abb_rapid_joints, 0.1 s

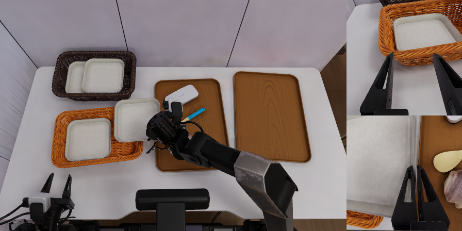R joints 57 114 -93 24 -23 49, 327 33 130, 66 31 -68, 9 -94 -34, 3. L joints -3 18 -2 -11 2 3, 158 325 120, 98 -3 -17, -5 -100 -6, 46. Camera -1 3 860, 44 -1 -90, -1 -100 1
T_ROB_R: MoveAbsJ [56.9,114.3,-92.8,24.2,-23.3,48.9], vmax, fine, tool0;
T_ROB_R: g_MoveTo 3.1;
T_ROB_L: MoveAbsJ [-3.0,18.4,-1.6,-11.3,1.7,2.6], vmax, fine, tool0;
T_ROB_L: g_MoveTo 46.0;

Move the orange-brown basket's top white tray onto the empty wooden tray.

T_ROB_R: MoveAbsJ [52.0,108.7,-84.9,19.5,-20.5,46.7], vmax, fine, tool0;
T_ROB_R: g_MoveTo 0.0;
T_ROB_L: MoveAbsJ [2.5,35.8,-6.2,-17.1,-6.6,3.9], vmax, fine, tool0;
T_ROB_L: g_MoveTo 32.7;
